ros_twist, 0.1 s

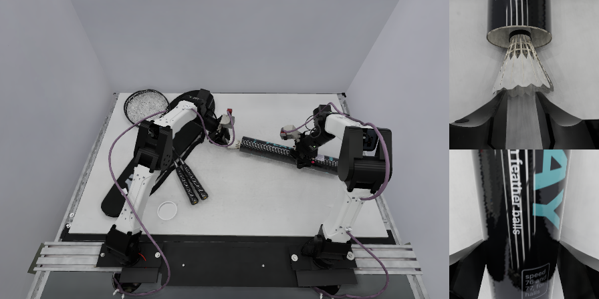R 365 -297 29, 11 42 -90, 97 -26 0, 68. L 452 -3 35, -18 -80 -57, -96 27 -7, 33. Camera -163 -7 854, 57 1 -82, 1 -100 -1

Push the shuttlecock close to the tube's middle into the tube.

right_twist: {linear: {x: 0.000, y: 0.003, z: 0.000}, angular: {x: 0.00, y: 0.00, z: 0.00}}
right_gripper: {position: 0.040}
left_twist: {linear: {x: -0.001, y: 0.003, z: 0.000}, angular: {x: 0.00, y: 0.00, z: 0.00}}
left_gripper: {position: 0.032}
